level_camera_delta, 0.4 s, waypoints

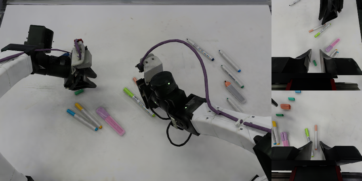R 35 738 327, -41 61 68, 85 0 52, 24. L -139 699 349, 87 50 5, 7 -2 -100, 33. Camera 802, -1 91 41, 100 1 0

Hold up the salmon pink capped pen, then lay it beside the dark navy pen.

R495537506500499500501 L500500500500500500501
